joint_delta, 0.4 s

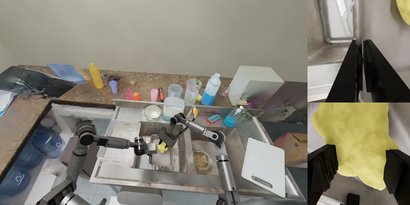R joints 34 73 -32 -54 143 72 90, 425 -96 119, -14 18 -97, -69 -73 -4, 46. L joints -68 85 45 -95 -149 39 -78, 349 -3 126, 13 -21 -97, 2 -98 21, 4. Camera -64 -42 1123, 69 4 -73, 8 -100 2

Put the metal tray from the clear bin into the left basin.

R510504503524501531488460 L519510514501511466511496
